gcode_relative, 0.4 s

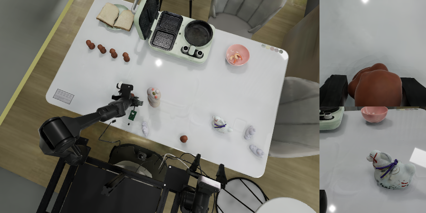R 178 -295 199, 95 -2 -31, -2 -100 0, 83. L 355 156 36, 47 7 -88, 14 -99 0, 38. Camera 177 -74 944, 20 7 -98, 34 -94 0

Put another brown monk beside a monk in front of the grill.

T1 G91 G1 X0.0 Y0.0 Z0.0 A0.0 B0.0 C0.0 S83.6
T2 G91 G1 X0.2 Y-0.2 Z-0.5 A0.0 B0.0 C0.0 S0.0
